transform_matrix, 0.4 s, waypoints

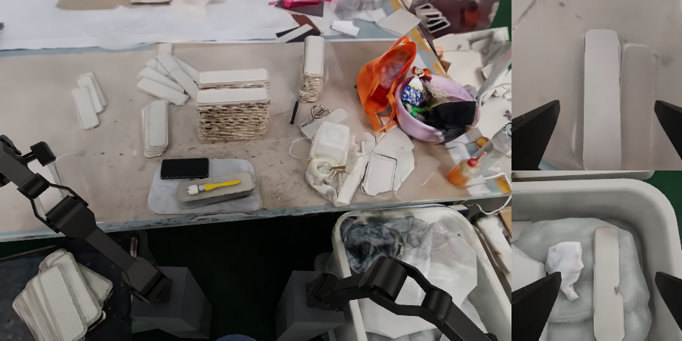R -194 -597 108, 5 -53 -85, -100 -8 0, 86. L 308 657 145, 38 30 -87, 63 -78 0, 86. Camera -180 -38 947, 54 0 -84, 3 -100 2
right matrix: 0.070 -0.996 0.048 -0.194 -0.846 -0.085 -0.527 -0.597 0.529 -0.004 -0.849 0.108; gripper: 0.086
left matrix: 0.680 0.625 0.382 0.308 0.548 -0.780 0.302 0.657 0.487 0.004 -0.873 0.145; gripper: 0.086

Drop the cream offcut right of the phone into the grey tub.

done
